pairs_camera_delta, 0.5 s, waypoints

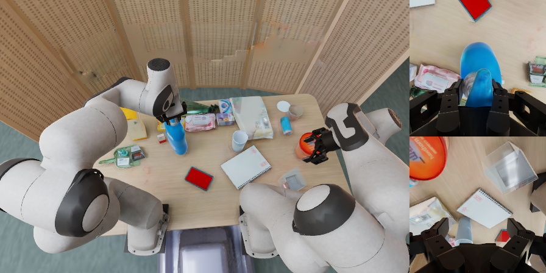R 417 57 948, -44 34 83, -27 83 -48, 85. L -136 -71 993, 1 46 89, -91 37 -18, 37. Camera 1102, -1 -46 -89

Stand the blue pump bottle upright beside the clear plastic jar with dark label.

R: position x=+0 y=+0 z=+0 rotation rx=+0.0 ry=-0.1 rz=+0.1 | L: position x=+72 y=-9 z=-32 rotation rx=-0.5 ry=-4.1 rz=-7.9 grip=-37
